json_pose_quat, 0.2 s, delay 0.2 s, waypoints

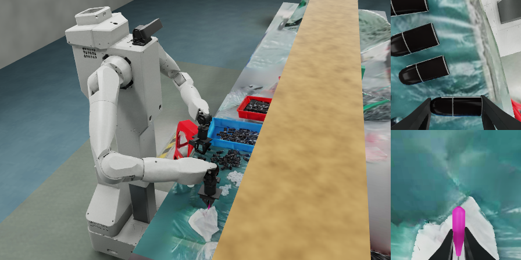R 541 -287 36, 0 0 -100, 100 -1 0, 11. L 357 110 26, -6 -17 -98, -95 30 0, 51. Camera 884 -1455 1307, -28 78 -56, 94 34 0
{"right": {"position": [0.541, -0.287, 0.036], "rotation": [0.000, -0.711, -0.703, -0.002], "gripper": 0.011}, "left": {"position": [0.357, 0.110, 0.026], "rotation": [0.073, 0.588, -0.804, 0.051], "gripper": 0.051}}

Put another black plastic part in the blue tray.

{"right": {"position": [0.541, -0.288, 0.036], "rotation": [-0.004, -0.711, -0.703, -0.006], "gripper": 0.000}, "left": {"position": [0.357, 0.110, 0.036], "rotation": [0.070, 0.590, -0.803, 0.052], "gripper": 0.010}}
